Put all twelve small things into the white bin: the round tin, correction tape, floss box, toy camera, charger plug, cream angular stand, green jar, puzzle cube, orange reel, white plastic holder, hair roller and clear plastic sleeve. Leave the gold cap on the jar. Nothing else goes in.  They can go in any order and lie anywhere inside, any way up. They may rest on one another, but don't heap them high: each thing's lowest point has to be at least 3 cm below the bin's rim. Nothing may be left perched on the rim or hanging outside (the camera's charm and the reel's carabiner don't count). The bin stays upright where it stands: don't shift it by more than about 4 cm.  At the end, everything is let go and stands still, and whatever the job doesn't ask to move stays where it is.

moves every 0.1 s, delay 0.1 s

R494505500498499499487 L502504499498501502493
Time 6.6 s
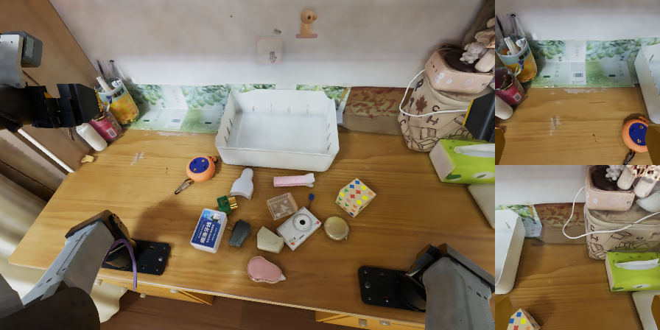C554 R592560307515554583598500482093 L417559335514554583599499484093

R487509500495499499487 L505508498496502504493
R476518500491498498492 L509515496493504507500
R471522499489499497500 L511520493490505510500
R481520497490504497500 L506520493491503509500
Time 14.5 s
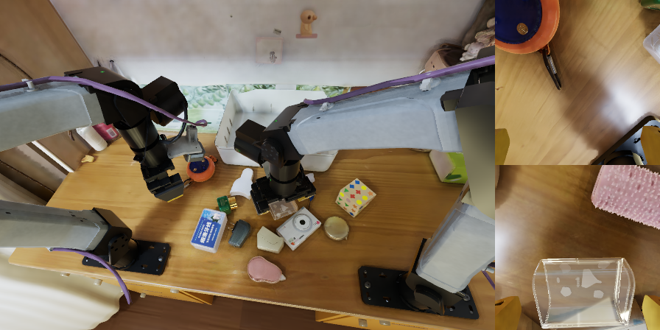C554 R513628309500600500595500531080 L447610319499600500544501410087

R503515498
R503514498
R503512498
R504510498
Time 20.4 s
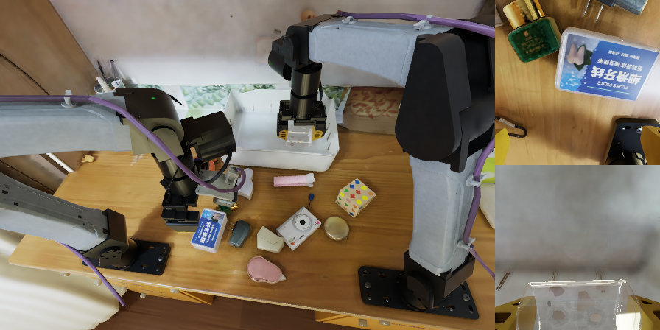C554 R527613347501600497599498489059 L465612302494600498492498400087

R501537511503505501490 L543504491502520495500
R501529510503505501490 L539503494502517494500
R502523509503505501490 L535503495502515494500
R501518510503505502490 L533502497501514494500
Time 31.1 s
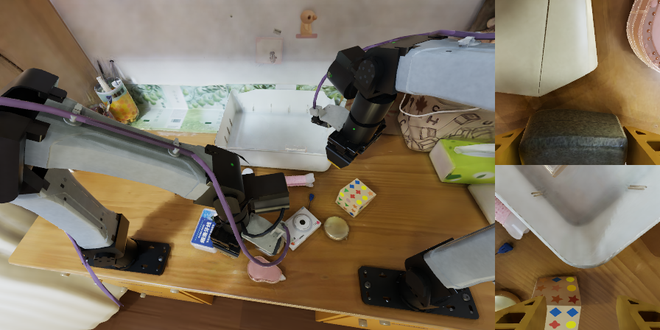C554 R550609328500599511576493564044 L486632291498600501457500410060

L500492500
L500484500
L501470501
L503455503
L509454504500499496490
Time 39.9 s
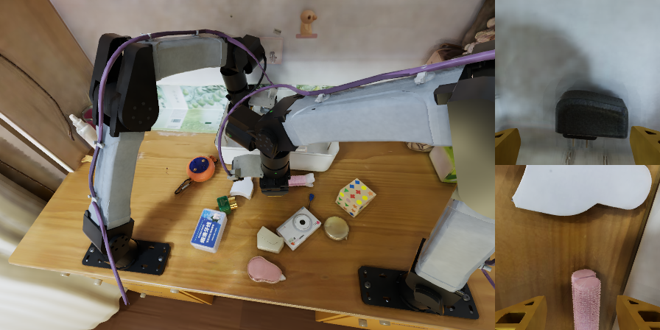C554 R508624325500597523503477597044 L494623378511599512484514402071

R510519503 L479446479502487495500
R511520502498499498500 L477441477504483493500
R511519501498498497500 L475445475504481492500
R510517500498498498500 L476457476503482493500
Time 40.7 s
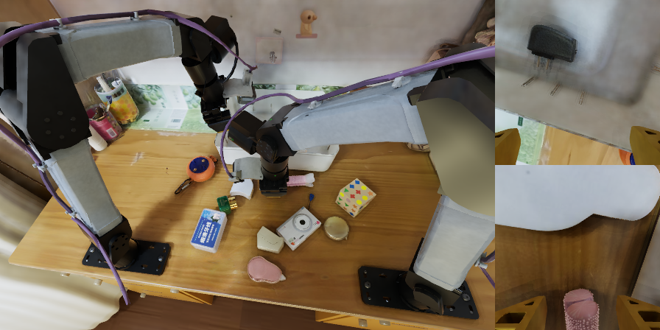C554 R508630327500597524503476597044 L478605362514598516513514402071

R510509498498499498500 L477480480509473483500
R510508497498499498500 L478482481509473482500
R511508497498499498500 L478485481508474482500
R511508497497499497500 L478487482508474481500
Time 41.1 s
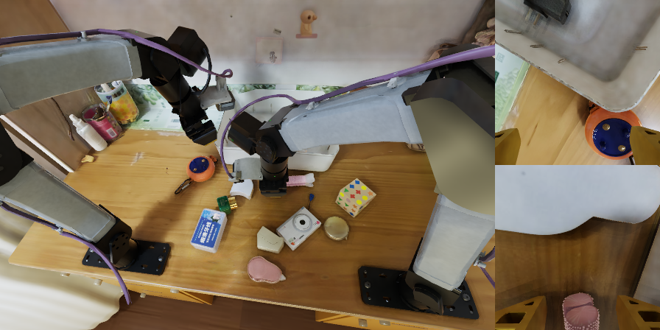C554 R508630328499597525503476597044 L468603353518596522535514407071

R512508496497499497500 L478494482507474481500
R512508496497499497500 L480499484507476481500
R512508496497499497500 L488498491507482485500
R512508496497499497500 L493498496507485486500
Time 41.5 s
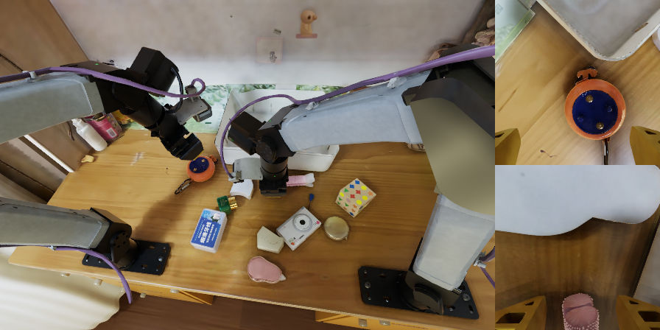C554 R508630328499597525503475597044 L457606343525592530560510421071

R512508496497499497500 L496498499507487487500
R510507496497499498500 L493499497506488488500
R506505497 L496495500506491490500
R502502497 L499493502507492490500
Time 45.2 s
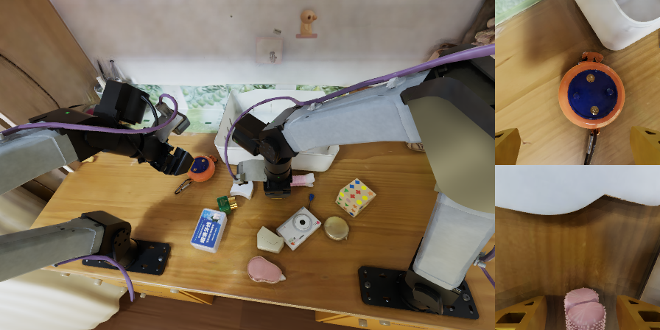C554 R511632327501597523502477597044 L451610338534585541578500437071

R501501498500500500460 L504507493501500500520
R500500499500500500477 L505513489501499500511
R500500499500500500478 L506515488
R500500499500500500478 L504512492
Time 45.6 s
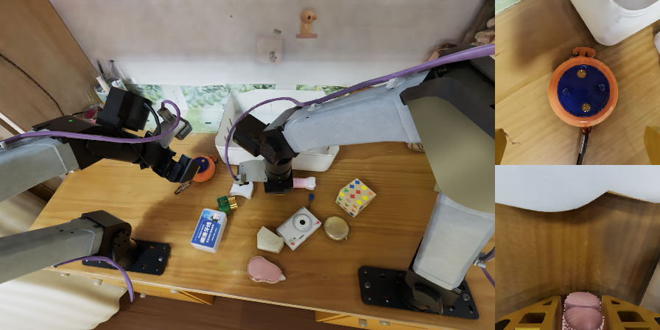C554 R511633327502597523502477597023 L452612336535584540577499436091

L502509496502498501500
R500492498 L500503501503497501500
R500485498 L499501503503498501500
R499470497 L498499503502498501500
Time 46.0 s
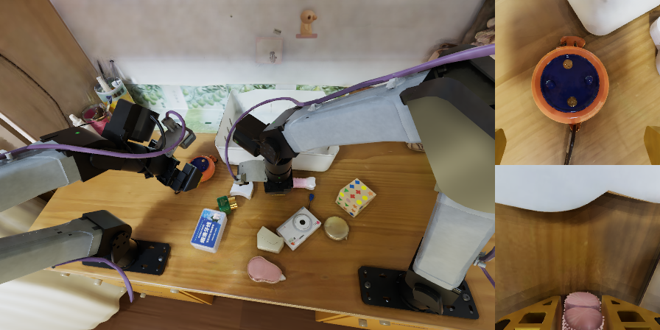C554 R511633327502597523502477597023 L454616332535585540577498436091

R499455496 L498499503
R498453497 L498500502
R496444498502500503490 L498500502
R498442497 L498500502
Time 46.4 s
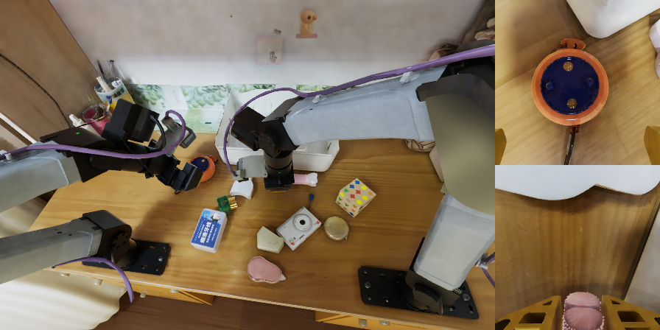C554 R511626327503598522501478598023 L454616332536584541578498437091

R499438495 L498500502
R500450495 L498500502
R504452502 L498500502
R508454510501500500490
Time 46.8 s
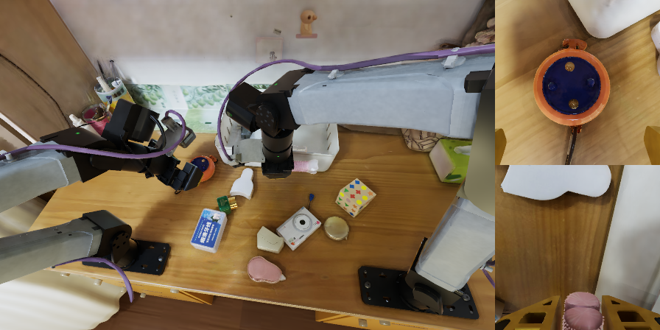C554 R510614328501597523502477597023 L454616333535584541578498437091

R508451516
R511461527503500502490
R514476532
R515489535501498500490
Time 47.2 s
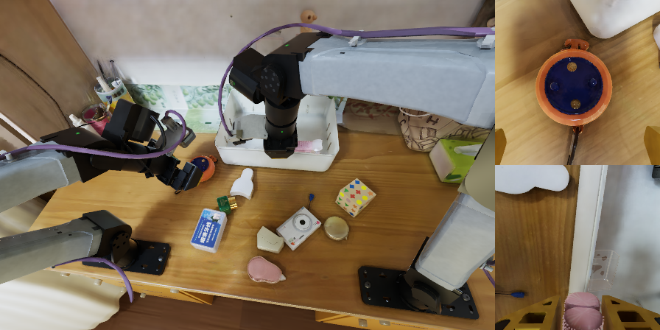C554 R512603335499596527504474596023 L453616333534584542578499438091

R508493525500497500490
R504494527501496501490
R502492532503496503490
R502490541504496504490
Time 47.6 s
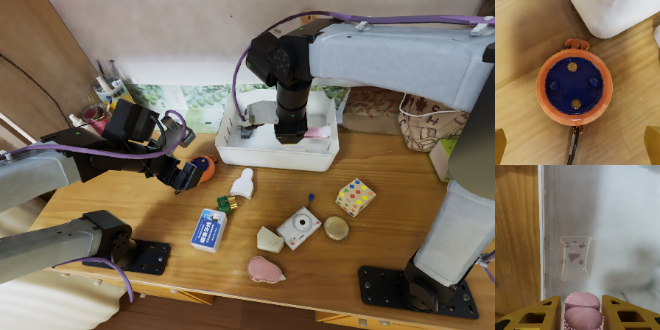C554 R518603345501597526504474596023 L453616333534584542578499438091

R502491534504497503490
R500491536505497504490
R498491538505496504490
R499490546506497505490
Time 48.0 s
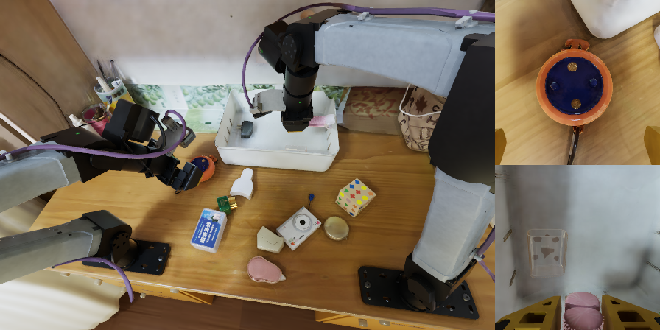C554 R523603354501596527504473596023 L453616333534584542578499438091

R498490539506498505490
R500491538506498505490
R499490539506497505490
R499489547506497505490
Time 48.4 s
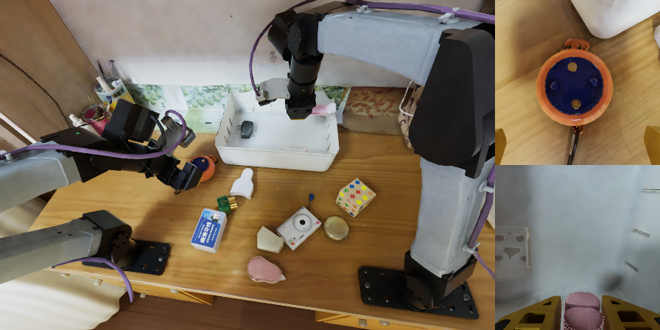C554 R526603365499596529504471595023 L453616333534584542578499438091

R499490538505497504490
R501497536505497504490
R501504534504497503490
R499505537504497504490
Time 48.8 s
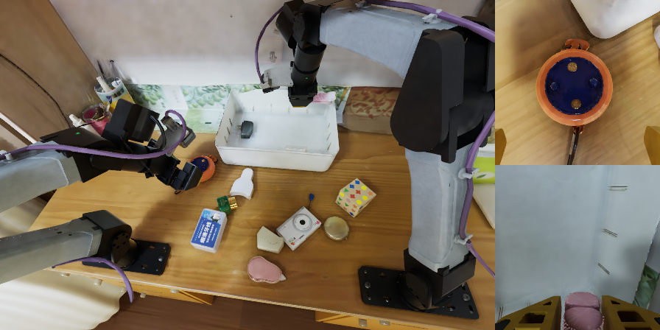C554 R529603377497595533504468594023 L453616333534584542578499438091

R497517531505498504490
R495527519504498504490
R491529511504497503490
R489530508504497503490
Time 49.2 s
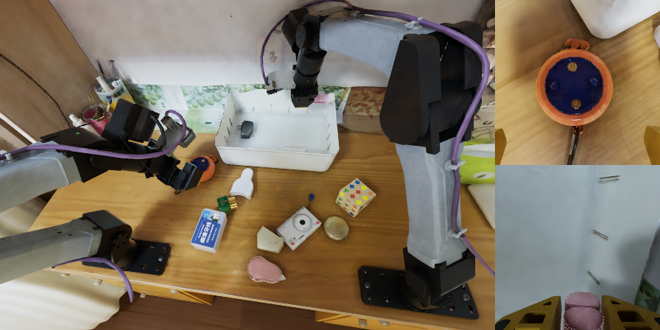C554 R531612383497595532504468595023 L453616333534584542578499438091

R488524510505498504490
R488522511505498504490
R488514510505498504490
R488512510505499504490
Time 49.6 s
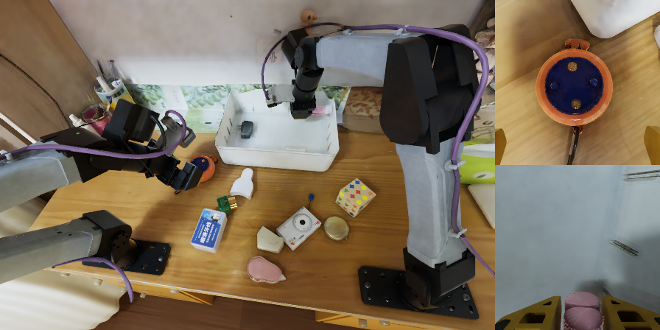C554 R531620383496595532503468595023 L453616333534584542578499438091

R489512508504499503490
R490512507503499503490
R491511506502499503490
R491511506502499502490
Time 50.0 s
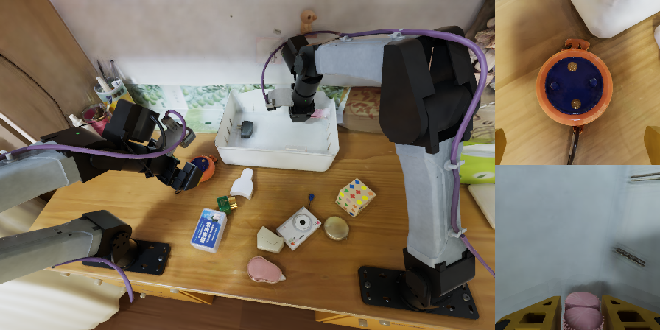C554 R531624384495594535504465594023 L453616333534584542578499438091

R491511505502499502490
R491512505
R492511504
R492508504
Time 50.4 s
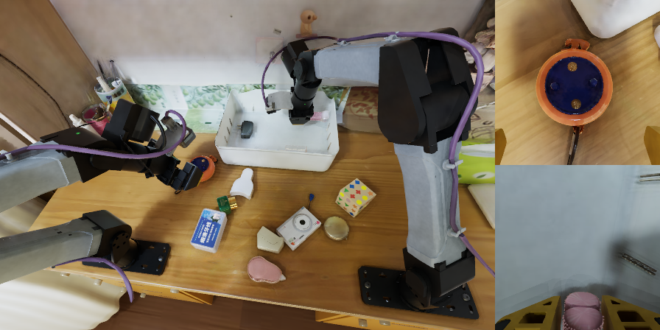C554 R531627384495593535504465594023 L453616333534584542578499438091

R492505504
R491503504
R492502504
R492503504
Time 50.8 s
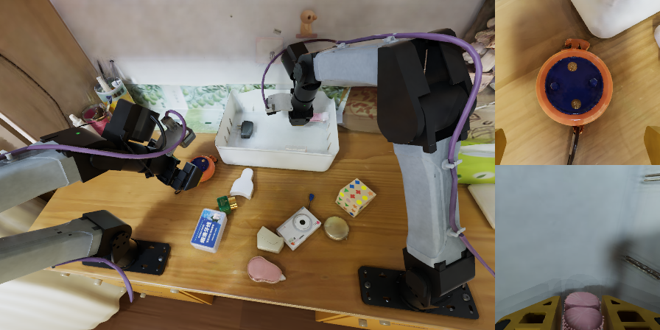C554 R531628384495593536504465593023 L453616333534584542578499438091

R492503504
R492503503
R492502504
R492502504
R492502503
R492502503
R492502504
R492502503
R492502504
R493502504
R493502504
R492502503
R492502503
R492502503
R492502503
R492502503
R492502504
R494502504
R494501503
R494499503
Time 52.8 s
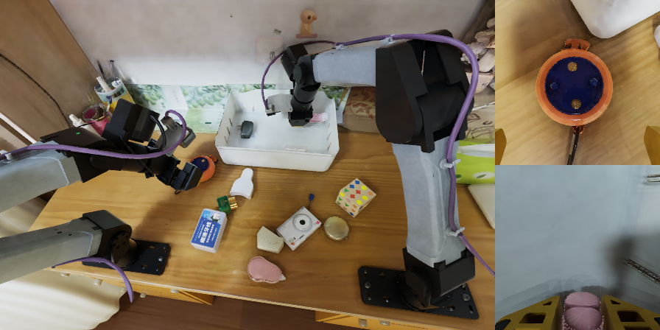C554 R530629385495593536504465593023 L453616333534584542578499438091

R495498502
R495498502
R495498502501499502514 L502507502
R495498502501499502513 L503514504
R495498502500499502511 L507524509
R495499501 L509534511
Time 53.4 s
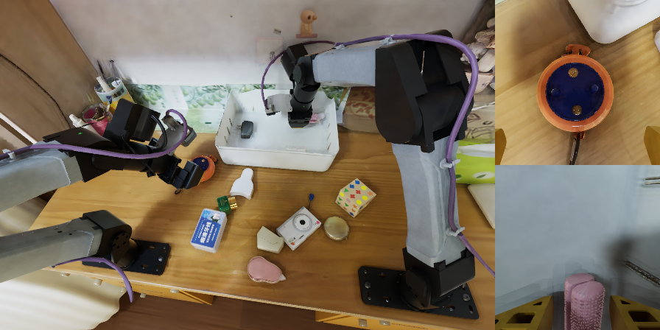C554 R530629385494593536504464593034 L454617334535583543578499438091

R496490501 L511533513
R496482501 L513527516
R496467502 L513515517504499497500
R496453501 L512510517504499497500
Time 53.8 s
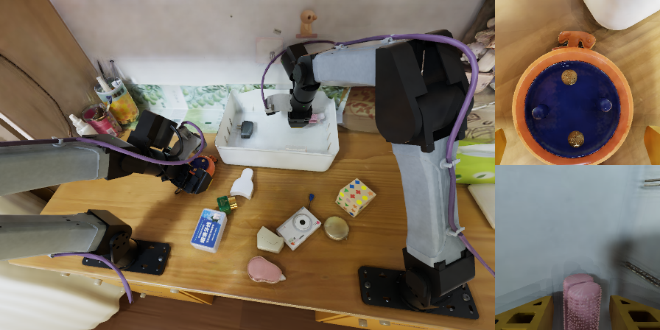C554 R530629385494593536504464593034 L456628336532586539578499437091

R497452500 L509507512503499498500
R498454486498498499500 L506506508
R499455473496496498500 L505504505
R498450466496494497500 L504504504
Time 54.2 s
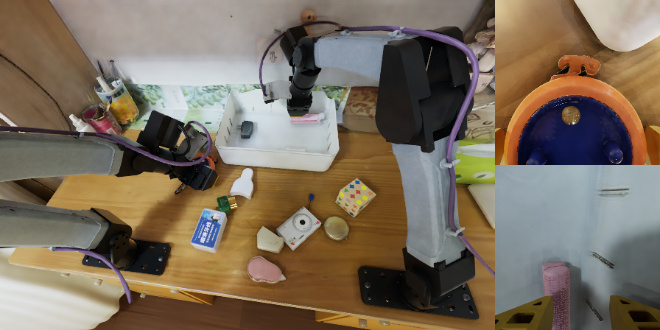C554 R529620386494593536504464593034 L459631341533585541577500437091

R495445459498492497500 L503503502
R492444455499490498500 L502503501
R493449450499489497500
R498464456498491497500
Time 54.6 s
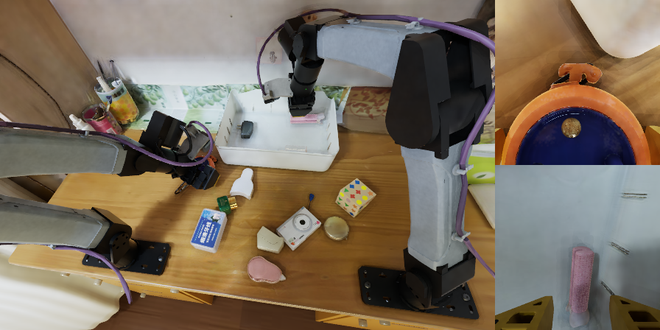C554 R528611377494595532496468595034 L460631342534584542577501437091

R500475454496491496500 L500502499
R501479452495491495500 L500502498
R500478446494490495500 L500502498
R499475455496491496500 L500502498
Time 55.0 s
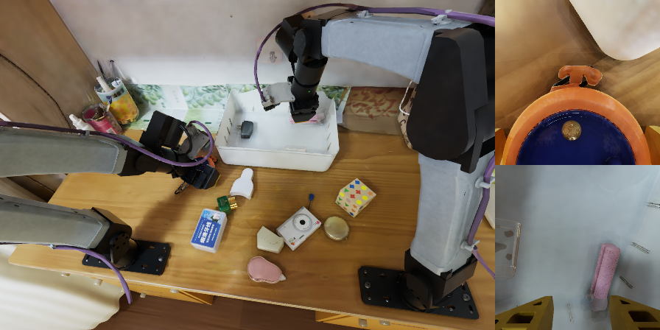C554 R527607367495596527489472595034 L460631342534584542577501437091

R499475455497491497500 L500502498
R501479452497491496500 L499502499
R502484444495489495500 L499502499
R502483454496491496500 L499502499
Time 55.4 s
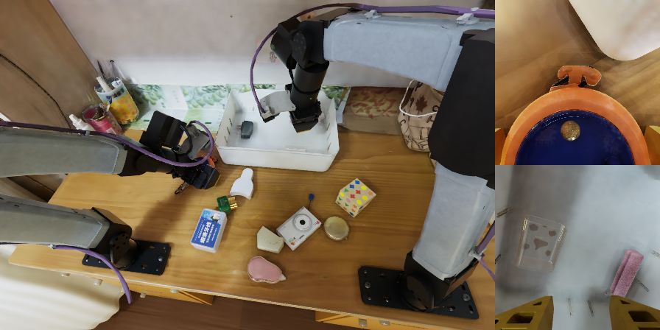C554 R525605356495597523480477595034 L460631342534584542577501437091

R502483455497491497500 L499502499
R503485453496491497500 L499502498
R503487445495489496500 L499501499
R502485455496491497500
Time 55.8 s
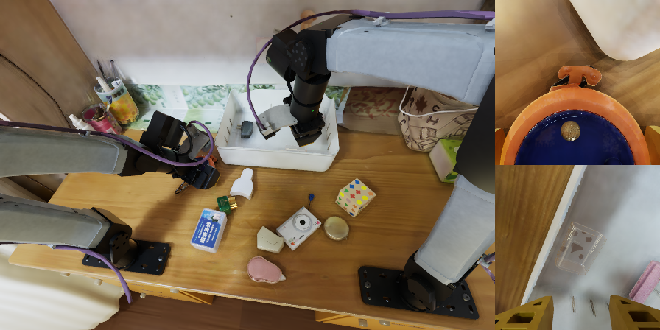C554 R524605342497598517469483594034 L460631342534584542578500437091

R503489455496491497500
R504494453495491497500
R504498445494490497500
R503494455495492498500
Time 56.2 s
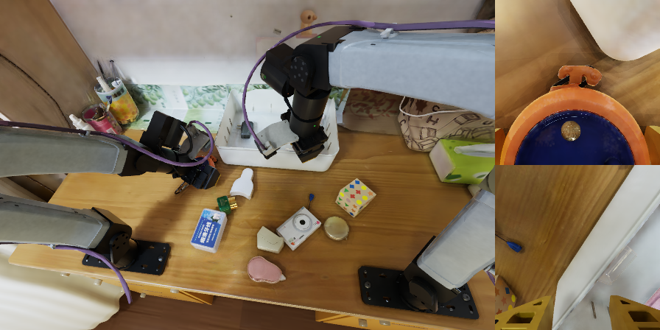C554 R522606330499599513460488591034 L460631342534584542578500437091

R503497457495492499500
R504503458495493499500
R504510451494492498500 L499501499
R500504463496493500500
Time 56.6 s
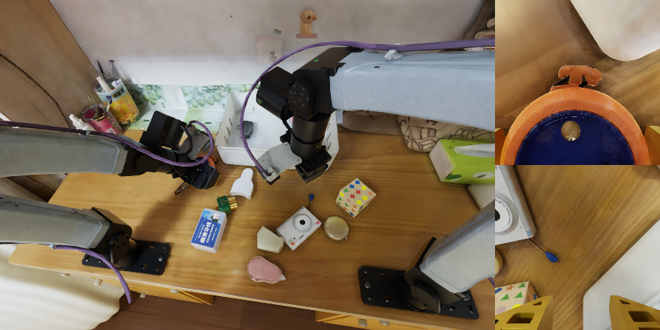C554 R523609318502600507452495587034 L460631342534584542578500437091

R497502468498494502500
R496502472499496503500
R497504469498496503500
R497500475498497503500
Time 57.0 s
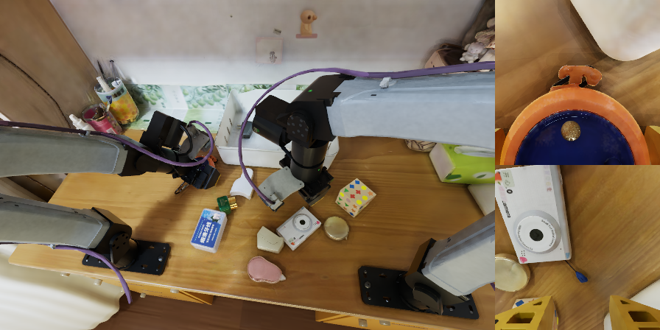C554 R522615308504600502444500583034 L460631342534584542578500437091

R497498480499498504500
R498497483500499504500
R498497482499499503500
R498496483499499503500
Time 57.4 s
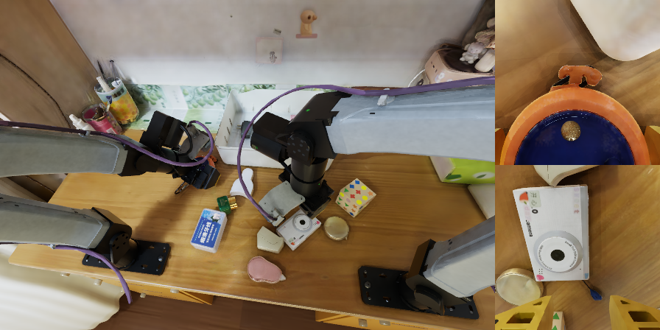C554 R522618302504600500441502581034 L460631342534584542578500437091

R498495486499499503500
R499494488
R499494488
R499494487
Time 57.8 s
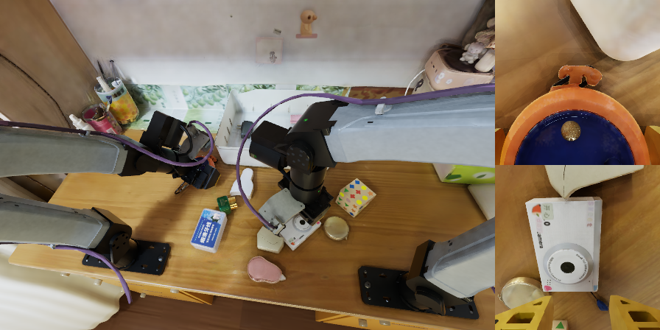C554 R521619300504600499440503580034 L460631342534584542578500437091

R500495486499500503500
R500493488
R500492491
R499491493
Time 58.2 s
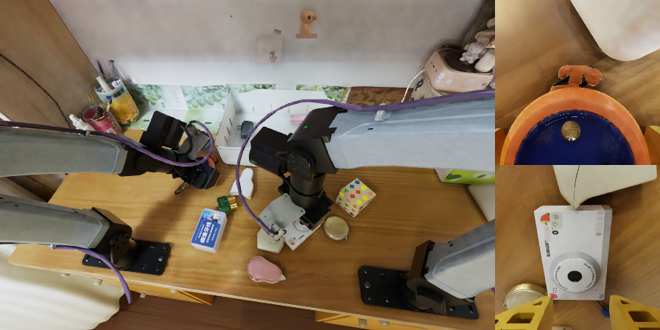C554 R521621298503600499439503579034 L460631342534584542578500437091

R500490493
R500490493
R500490493
R500490493
R500490493
R500490493
R500490493
R501492494
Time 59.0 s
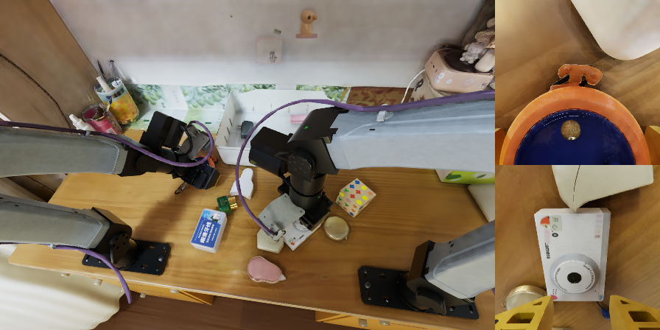C554 R520620297502600499439502579034 L460631342534584542578500437091

R503495496
R504499496
R505500497
R505500497
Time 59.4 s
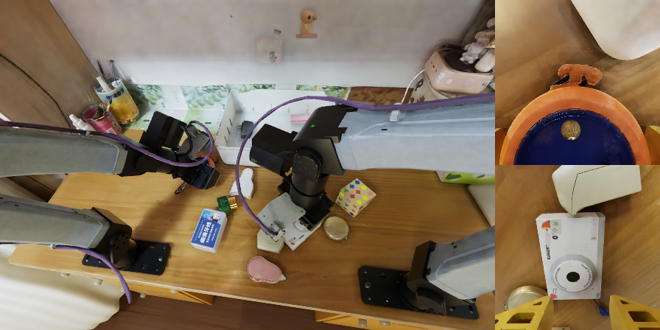C554 R520618297499600500439499579034 L460631342534584542578500437091

R505500497
R505500497
R505500497
R505500497
R504500497
R503500498
R502500499
hold
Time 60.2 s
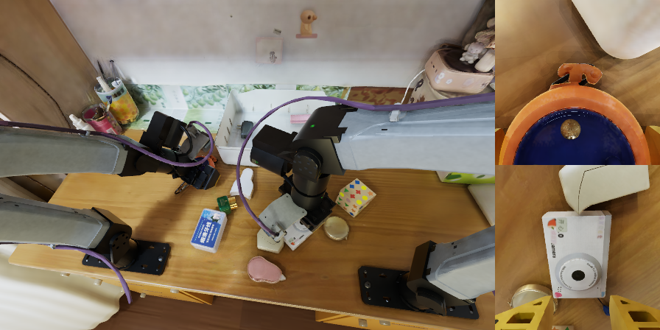C554 R521618296500600499439501580034 L460631342534584542578500437091

hold
hold
R500500500500500499540 L500500500500500500460
R500500500500500500540 L500500500500500500460
R500500500500500500530 L501500500500500500460
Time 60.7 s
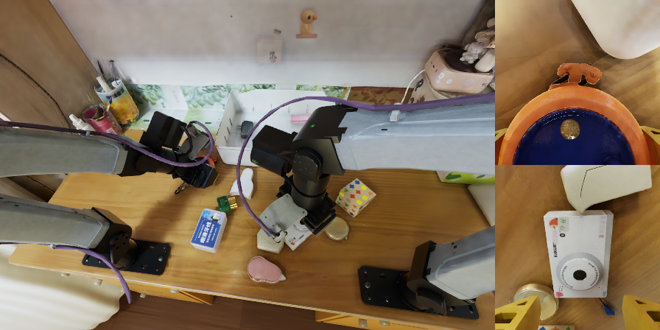C554 R521618296501600499439502580063 L460631342534584542578500437078

R500500500500500500509 L501500500500500500460
R500500500500500500505 L500500500500500500460
hold
hold
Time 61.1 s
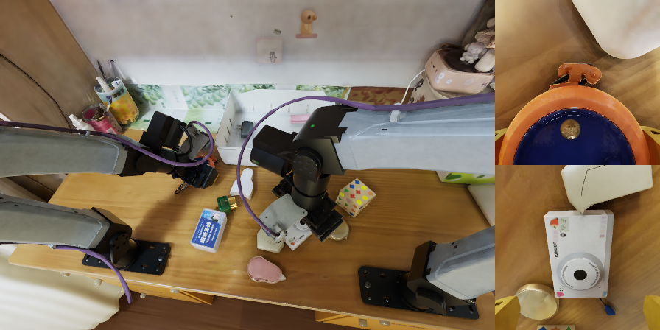C554 R521618296501600498439502580082 L460631342534584542578500437078

hold
R499506500
R499512499
R498521498
R495528500
R490530503502499503500 L499493499
R488530506502500503500 L499485498
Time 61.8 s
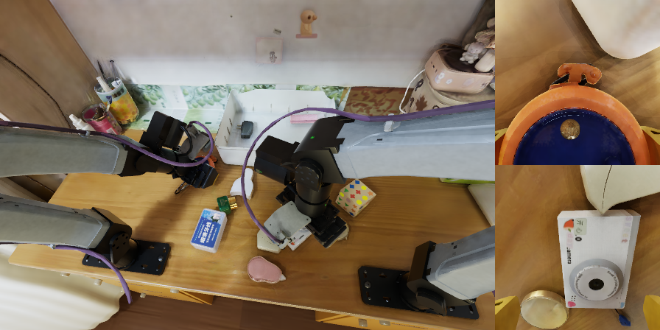C554 R523622294504600497440505580082 L460631342534584542578500437078

R487527507503500503500 L497471497
R488524507503500503500 L497457498
R489518506502500503500 L501456504504500498490
R490514506502500503500 L501452505504500498490
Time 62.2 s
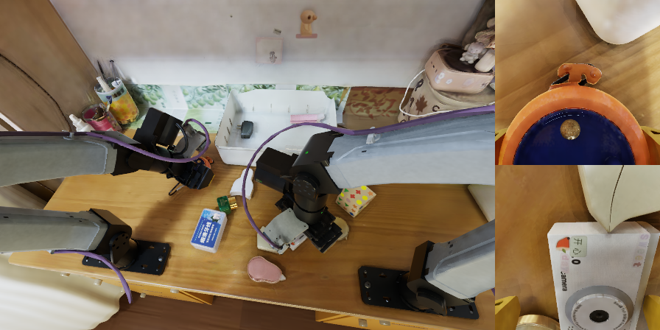C554 R523629294503600497440504580082 L458628339532586539578499437078

R491512506 L498454501
R492512505 L496448500
R493511505 L498456503503500498490
R494510504 L504458508
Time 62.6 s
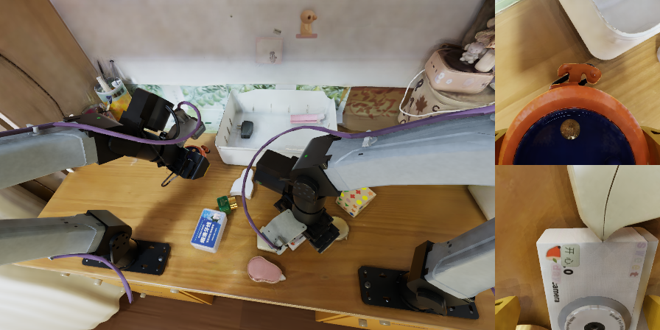C554 R522631294502600498439503580082 L458616339533586540578500437078

R494508504 L510460511501502500490
R495508504 L514458515
R495508504 L524464523503503498490
R494508504 L531476525503503499490
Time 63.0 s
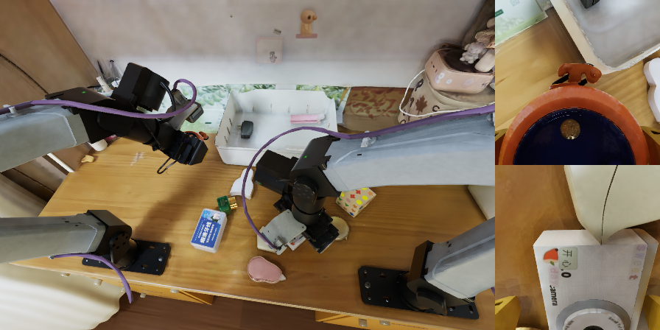C554 R522632294501600498439502580082 L460604342533585541578500438078

R495508504 L537484528502504499490
R495508504 L529484524503502498490
R495508504 L531481529505501496490
R495508504 L535480533507501495490
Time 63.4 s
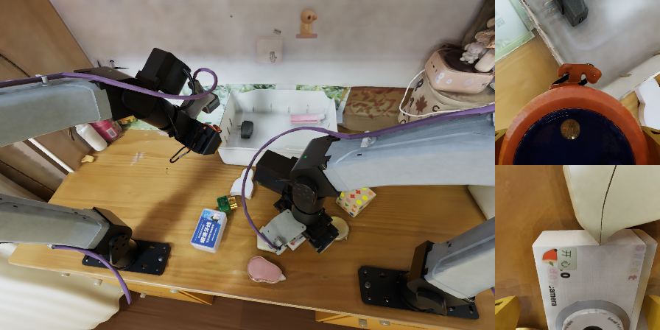C554 R522632294501600498439502580082 L468604346532588535575499434078

R495508504 L544480539507502495490
R496506503 L536481533507501494490
R497503502 L536480534508501494490
R498501502 L538479536508501494490
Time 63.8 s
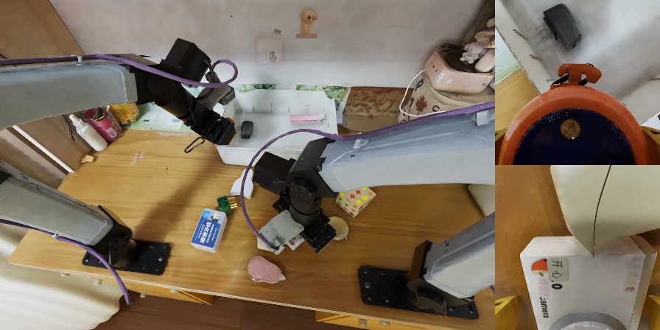C554 R521633295501600498439502580082 L476604353532589534574499432078

L546480541508502494490
L538481534507501494490
L537485533507501494490
L538488534507501494490
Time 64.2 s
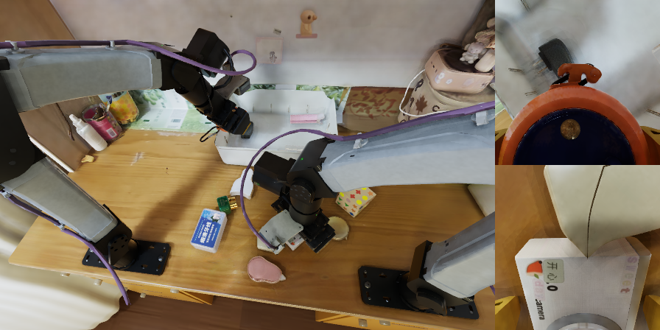C554 R521633295501600499439501580082 L485604361533588534572500431078

L545491538507502494490
L537490530506501494490
L534496528506501494490
L534502529507501494490
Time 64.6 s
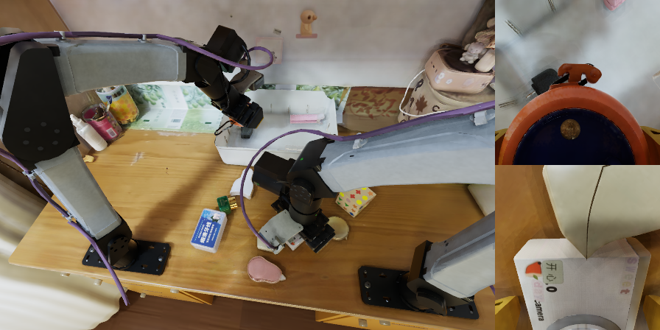C554 R521634295501600499439501580082 L493607367533589533571500430078

L539509534507502494490
L534505528507502494490
L534505528507502493490
L536504530508502493490
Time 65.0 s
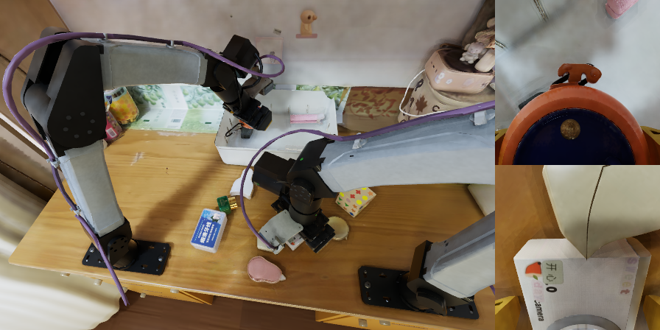C554 R521634295501600499439501580082 L499615372532589531570499429078

L539505533508502492490
L535511528508502493490
L528512522507502494490
L524508519507502494490
